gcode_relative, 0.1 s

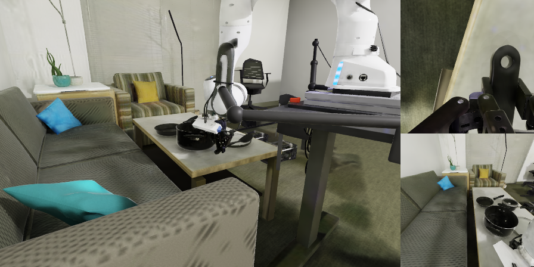R 407 213 59, 4 -21 -98, 100 7 2, 25. Camera -296 935 449, 73 -62 -30, -64 -76 0

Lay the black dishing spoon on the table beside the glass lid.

G91 G1 X-0.4 Y-0.3 Z-4.3 A0.1 B-0.1 C-1.0 S0.0
